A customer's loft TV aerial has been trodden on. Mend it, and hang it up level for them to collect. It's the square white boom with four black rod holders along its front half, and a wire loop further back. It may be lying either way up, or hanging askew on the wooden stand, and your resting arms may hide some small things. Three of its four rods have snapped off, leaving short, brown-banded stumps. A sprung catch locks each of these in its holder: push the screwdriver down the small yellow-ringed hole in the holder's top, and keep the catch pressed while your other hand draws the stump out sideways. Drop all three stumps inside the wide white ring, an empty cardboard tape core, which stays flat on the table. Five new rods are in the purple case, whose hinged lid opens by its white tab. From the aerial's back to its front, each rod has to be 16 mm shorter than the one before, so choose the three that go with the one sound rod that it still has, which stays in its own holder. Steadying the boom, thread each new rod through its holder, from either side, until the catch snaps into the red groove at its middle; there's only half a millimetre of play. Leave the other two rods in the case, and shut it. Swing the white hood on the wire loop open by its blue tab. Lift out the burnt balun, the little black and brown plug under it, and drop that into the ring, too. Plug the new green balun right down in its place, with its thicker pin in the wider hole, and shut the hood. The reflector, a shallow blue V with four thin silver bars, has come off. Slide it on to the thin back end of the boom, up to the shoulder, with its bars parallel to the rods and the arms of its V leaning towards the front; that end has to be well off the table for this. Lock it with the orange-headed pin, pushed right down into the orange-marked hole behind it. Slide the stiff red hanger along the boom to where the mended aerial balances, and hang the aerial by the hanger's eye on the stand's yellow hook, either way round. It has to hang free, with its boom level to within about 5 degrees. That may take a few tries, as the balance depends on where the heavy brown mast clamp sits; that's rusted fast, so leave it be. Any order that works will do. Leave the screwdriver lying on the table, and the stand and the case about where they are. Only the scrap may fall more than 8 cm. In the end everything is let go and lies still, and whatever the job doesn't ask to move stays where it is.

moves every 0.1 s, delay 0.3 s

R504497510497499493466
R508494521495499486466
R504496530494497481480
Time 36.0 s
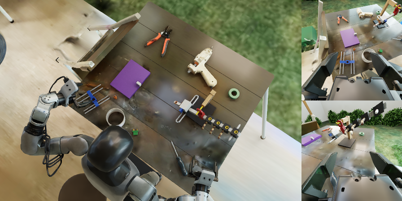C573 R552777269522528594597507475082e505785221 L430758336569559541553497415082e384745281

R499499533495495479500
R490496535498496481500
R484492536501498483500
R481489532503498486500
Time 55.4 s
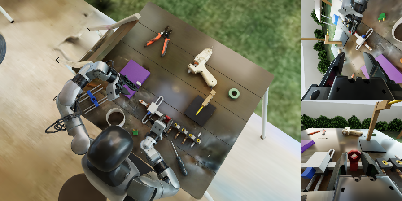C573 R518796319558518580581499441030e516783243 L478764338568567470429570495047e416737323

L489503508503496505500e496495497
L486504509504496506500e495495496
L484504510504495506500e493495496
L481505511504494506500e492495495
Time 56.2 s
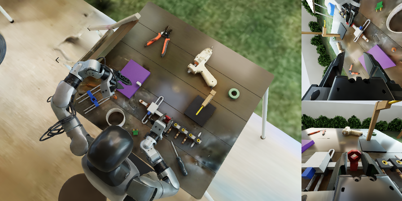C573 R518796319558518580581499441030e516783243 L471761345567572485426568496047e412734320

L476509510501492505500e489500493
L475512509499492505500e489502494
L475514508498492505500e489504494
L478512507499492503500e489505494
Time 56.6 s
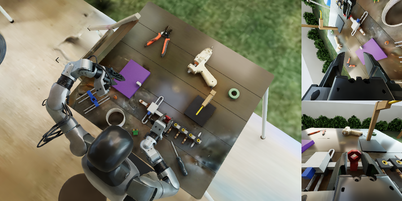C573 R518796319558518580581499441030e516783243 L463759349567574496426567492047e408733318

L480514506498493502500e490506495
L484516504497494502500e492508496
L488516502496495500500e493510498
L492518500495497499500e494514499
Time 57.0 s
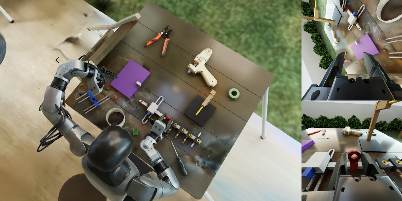C573 R518796319558518580581499441030e516783243 L455762352566575502426566485047e403735316

L497521497494499499500e496517502
L499527495492500501500e497521504
L502539491487502504500e500523506
L503546488486503508500e504518507
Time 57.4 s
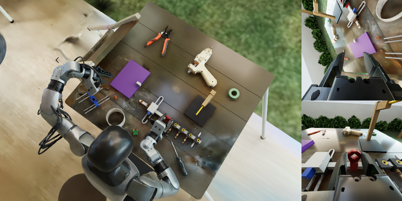C573 R518796319558518580581499441030e516783243 L452763354571571505431570480047e401738315

L510535487490506505500e506514508
L514531486492508505500e508513509
L520524485494510504500e512511511
L522524482494512506500e514509512
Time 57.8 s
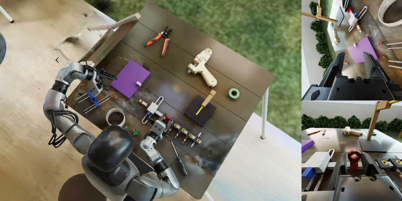C573 R518796319558518580581499441030e516783243 L456771352574568496434571476047e402746317

L523522480495513507500e516506512
L523520479497515507500e518504513
L522520478499515509500e519501512
L521518478501516510500e520498512
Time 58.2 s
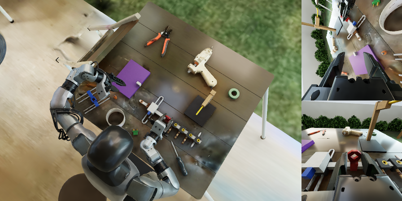C573 R518796319558518580581499441030e516783243 L467777346572567480430570482047e407750322

L519515479503516510500e521495511
L517514480504516511500e522493511
L514513481506516512500e522490509
L511511483508515513500e521487508
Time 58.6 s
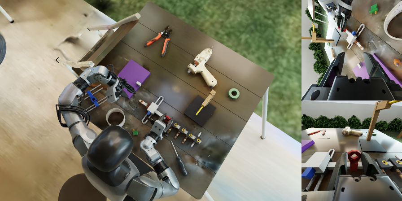C573 R518796319558518580581499441030e516783243 L477780338562571468424566499047e415750326

L507511487509514514500e520485506
L504510490510513514500e520484504
L502509494512512514500e518483503
L499508497513510513500e516481501
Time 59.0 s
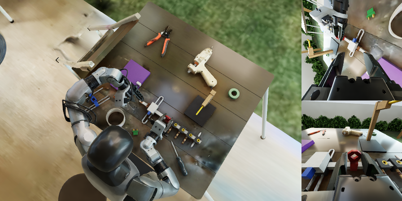C573 R518796319558518580581499441030e516783243 L483780333550579465420558518047e423746329

L497506500514509513500e514481499
L495504503514508513500e513480498
L494503505514507513500e512481497
L492502508514505512500e510481496
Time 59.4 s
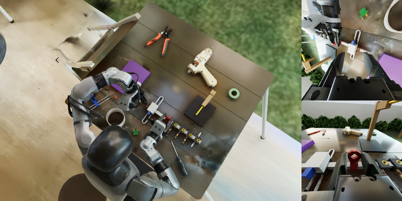C573 R518796319558518580581499441030e516783243 L486781330533590471419543539047e430740330

L491501510514503511500e508482495
L491499512514503510500e507483495
L492498512513502509500e507485495
L492497512511501508500e505486495
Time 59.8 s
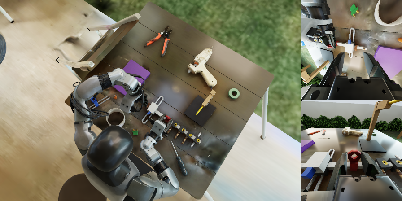C573 R518796319558518580581499441030e516783243 L486780331520597485419525553047e435733329

L491497512510500507500e504488495
L492497511509500506500e503490495
L493498510508500505500e502492496
L494499508506500504500e502494497
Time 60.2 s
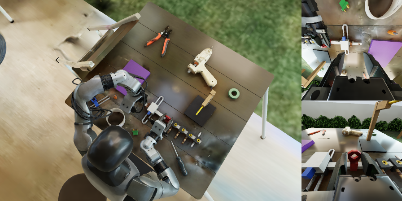C573 R518796319558518580581499441030e516783243 L484778334512599499420510559047e437727327

L495499506504499503500e501497498
L496500504503499502500e500498499
L497500503
L498500504
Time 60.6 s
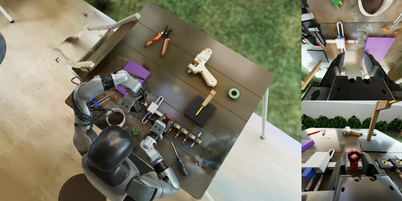C573 R518796319558518580581499441030e516783243 L483777336507600506420502560047e438724326

L498501504
L497500504
L497500504
L497500504
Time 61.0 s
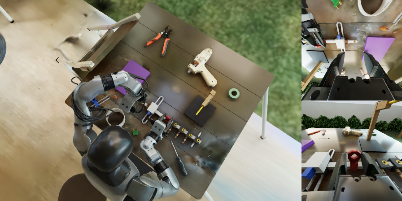C573 R518796319558518580581499441030e516783243 L483777336507600507420501560047e438724325

L498500504
L498500504
L498500504
L498500504
L497500504
L498500503
L498500503
L498500503
L498500502
L498500502
L498500502
L499500503
L499500503
L499500502
L499500502
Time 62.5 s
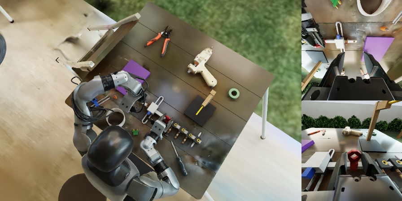C573 R518796319558518580581499441030e516783243 L483777336506600508420500560047e438724325

L499500502
R500500500500500500517 L499500502
R500500500500500500517 L499500502
R500500500500500500514 L499500502
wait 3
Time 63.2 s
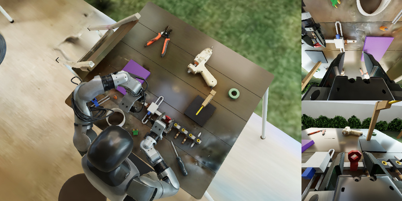C573 R518796319558518580581499441045e516783243 L483777336506600508420500560047e438724325

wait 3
R495493493
R490486485500499500500
R493492482497491498500
R501503483494484496500
R506509487492480496500
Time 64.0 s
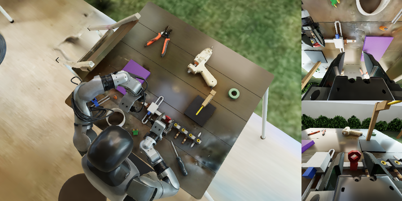C573 R517794318558517579581499441046e517782242 L482777337506599508420500560047e438724325

R504507491493479499500
R505505492492479499500
R506504493492479499500
R507502494491480499500
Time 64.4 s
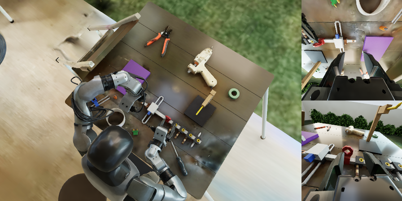C573 R519795312545521587589490457046e523776234 L482777337506599508420500560047e438724325

R507500496491480500500
R509500496490481499500
R510501496490481499500
R511500496490481499500
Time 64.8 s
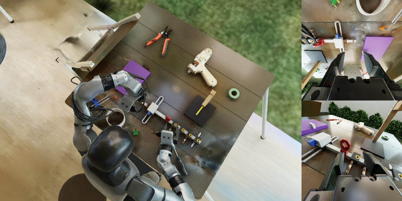C573 R521796309521530593597484483046e529764227 L482777337506599508420500560047e438724325

R513500495490482499500
R513500495489482499500
R514500496489483498500
R515501496489483498500
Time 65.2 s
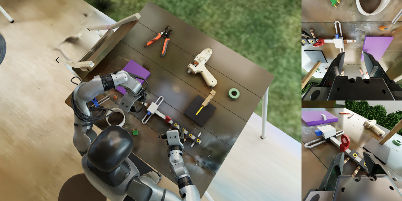C573 R524797308498542591598482510046e532755226 L482777337506599508420500560047e438724325

R517501495488483498500
R518501494488483497500
R517502494488483497500
R515504494489485498500 L513504493
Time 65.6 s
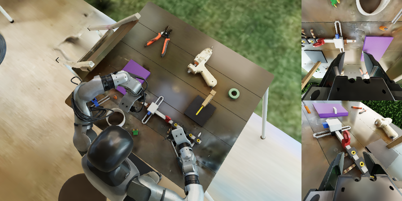C573 R527797306475555580591485539046e534750228 L482777337506599508420500560047e438724325

R515503495490487498500 L525509486
R514502496492490498500 L531511482
R513501496492490498500 L532511481
R513501496492490498500 L534511481
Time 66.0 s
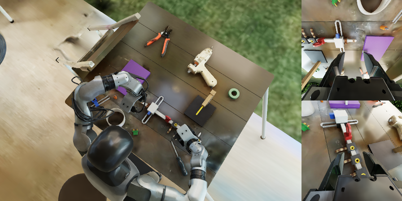C573 R529798305461564566581489558046e535750233 L484778336505599509420499560047e440724325

R513500497493490498500 L533511482
R514500497493490498500 L533510482
R514500497493490498500 L532510483
R513500497493491498500 L530509483
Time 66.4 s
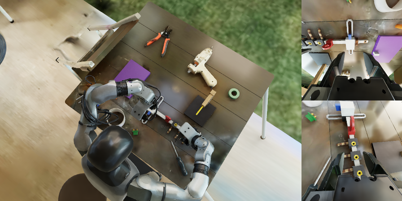C573 R531799304453571552570495571046e535751239 L496782329504599510421497561047e450725323

R511499497495495499500 L520505490
R509497498 L517503492
R507496500 L515504493
R505495502 L516504491
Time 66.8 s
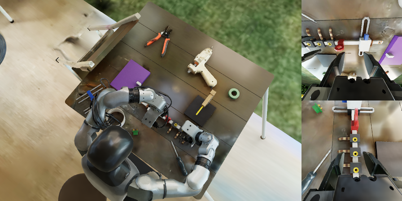C573 R533801303447576538559501581046e535752245 L506786322505599509421499561047e460729320

R505495503 L512503494
R504495503 L510502494
R504495503 L508502495
R504494503 L507502495
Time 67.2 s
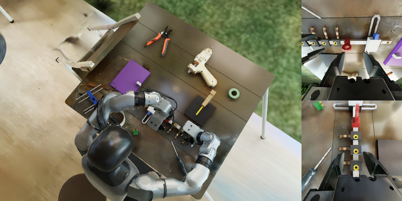C573 R534801302447577535558503581046e535753247 L512788319506599509420499560047e465732317

R505494503 L507502495
R505495502 L507502495
R504495502 L506502496
R504495502 L503501498
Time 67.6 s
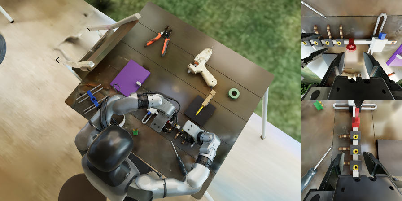C573 R534801302447577535558503581046e535753247 L515789318506599509420499560047e468734315

R505495502
R505495502
R505495502
R505495502
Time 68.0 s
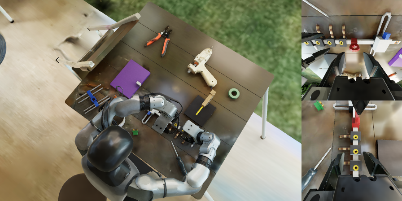C573 R534801302447577535558503582046e535753247 L517789317506599509420500559047e470735313

R505495502
R505495502
R505495502
R505495502
R505495502
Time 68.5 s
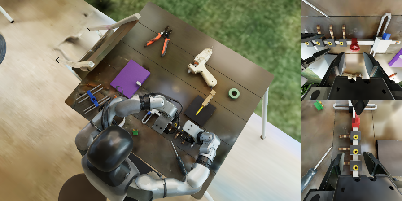C573 R534801302447577535558503582046e535752247 L517789317506599509420500560047e470735314

R504495502
R503496502
R502498502
R502498501
R500498501
R499498502
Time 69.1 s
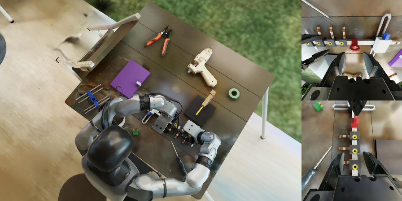C573 R535800302447577536559502581046e535752247 L517789317506599509420500560047e470735314

R500498501
R500498501
R500498501
R500498501
R500498501
R500498501
R500498501
R499506503 L500507503
R497514506 L501514505
R498520505501501499500 L501517506
R500521501 L501517505
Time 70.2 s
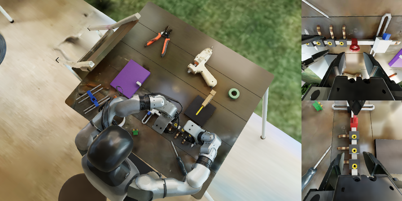C573 R535800302447577536559502581046e535753247 L517790317506599508420500559047e470736314

R500513500 L500511504
R500506500 L500505503
R500502499 L500501503
R500502499 L500500503
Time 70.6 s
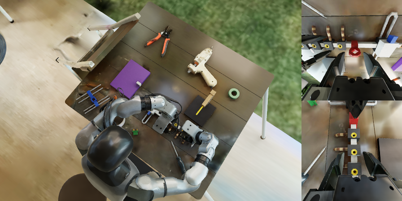C573 R534806304448577538559501580046e534755248 L517795317506600507420500560047e470739313

R500502499500500500460 L500500502501499500460
R500502499500500500460 L500500502501499500460
R500502499500500500470 L499501502501500500469
R500502500500500500471 L500501502501500500471
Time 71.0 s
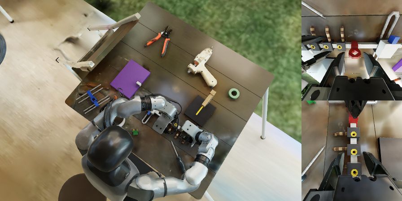C573 R534807304448577538559501580038e534756249 L517796317506600507420500560039e471739313

R500502500500500500471 L500501503501500500471
R500502500499500500471 L500501503501500500471
R500502499 L499501502
R500502499 L499501502
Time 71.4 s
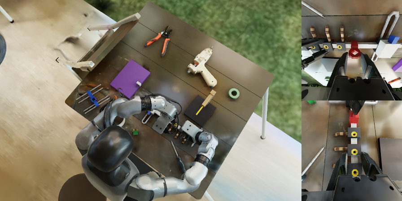C573 R534807304448577538559500581030e534756249 L517796317506600507420500560030e471739314

R500502499 L499501502
R500502499 L499501502
R500502499 L494501506
R500502499 L488501510
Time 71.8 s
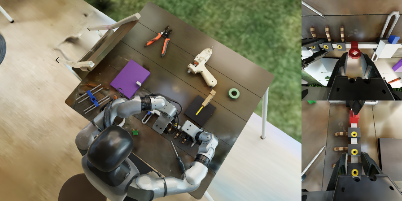C573 R534807304448577538559500581030e534756249 L517796317506600507420501560030e470739314

R500502499 L489501509
R500502499 L489501509
R500502499 L490501509
L489501509
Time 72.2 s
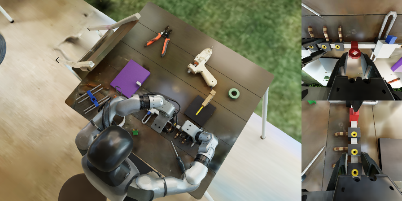C573 R534807304448577538559500581030e534756249 L515796319506600507420501560030e469738315

R501502499 L492501507
R500502499 L493501506
R501502499 L493501507
R501502499 L491501508
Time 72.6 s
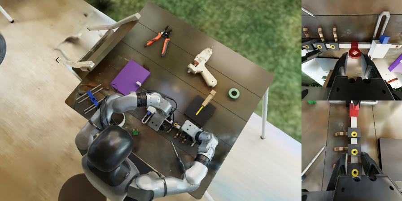C573 R534807304448577538559500581030e534756249 L512796321506600507420501560030e466736318

R501502499 L491501508
R501502499 L493501507
R501502498 L495501505
R501502499 L496501504
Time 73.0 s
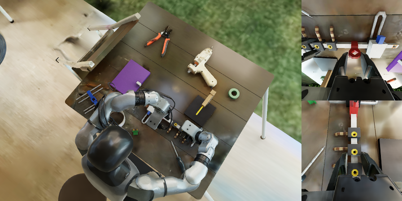C573 R534807304448576537558500581030e533756249 L510796322506600507420501559030e465736319

R501502499 L497501504
R501502498 L498501503
R501502498 L498500503
R501502498 L498500503
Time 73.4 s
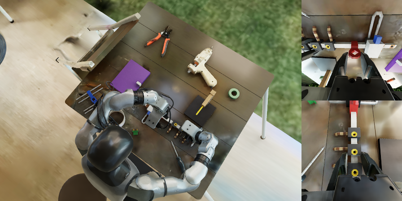C573 R534807304448576537558500581030e533756249 L509796323507600507419501559030e463735320

R501502498 L498501503
R501502498 L498501503
R501502498 L498500503
R501502498 L498501503
R501502498 L498501503
R501502498 L498501503
R501502499 L498501503
L498501503
L498500503
L498500503
L498501503501500501514
L499500503501500501512
L499500502501499500509
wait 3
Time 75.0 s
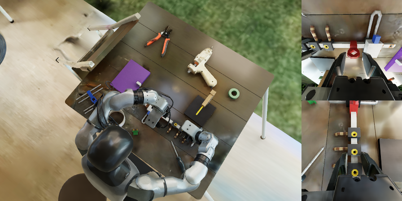C573 R534807304448576537558500581030e533756249 L508796324506600507419500559041e463735320

L502499500
hold
L500484500
L499470500
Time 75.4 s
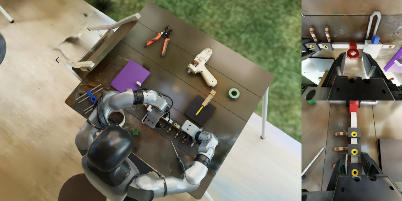C573 R534807304448576537558500581030e533756249 L508796324506600507419500559041e463735320

L485475496501501499485
L474489494501501498485
L471500493502501498493
L476509493502502500500
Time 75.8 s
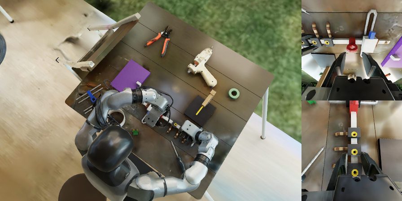C573 R534807304448576537558500581030e533756249 L507789325507599510419500559034e460731320

L483512494
L487511496501502500500
L490509498502501499500
L492507498
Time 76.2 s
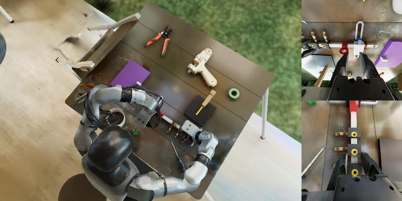C573 R534807304448576537558500581030e533756249 L498789324508599511419500559027e452726323

L494506498
L496504498
L498506499
L500508499
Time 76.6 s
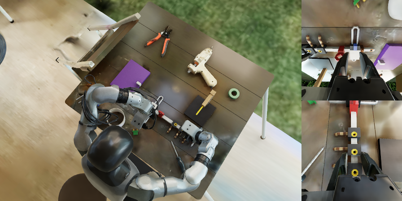C573 R534807304448576537558500581030e533756249 L494792323509599513419499559027e449726324

L500509499
L500506499
L500503498
L501502498
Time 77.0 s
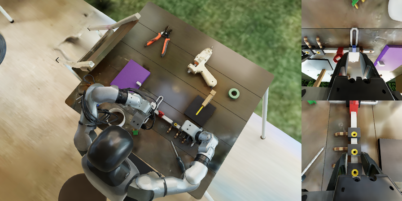C573 R534807304448576537558500581030e533756249 L493794324509599514419499559027e449726324

L501502498
L500502498
L500502499
L500502498
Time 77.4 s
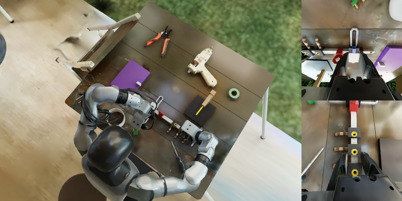C573 R534807304448576537558500581030e533756249 L493794324509599514419499559027e449727324

L500502499
L500502499
L500502498
L500502498
L500502498
L500501498
L501508500500500499500
L501514501
L501516502
L501514501501500500500
L501508500
L501503501
